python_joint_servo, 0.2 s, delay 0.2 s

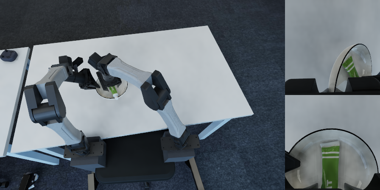R joints 49 125 114 -62 9 26, 305 91 136, 31 11 -94, 37 -93 1, 52. L joints 8 99 66 -42 40 -5, 322 181 126, 29 -61 -74, 2 -77 64, 12. Camera -176 -42 916, 48 -3 -88, -7 -100 0
right.servo_j([0.854, 2.183, 1.997, -1.088, 0.159, 0.457])
right.gripper.move(0.052)
left.servo_j([0.143, 1.722, 1.154, -0.738, 0.702, -0.081])
left.gripper.move(0.012)

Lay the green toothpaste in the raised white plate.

right.servo_j([0.855, 2.200, 2.178, -1.258, 0.158, 0.453])
left.gripper.move(0.000)
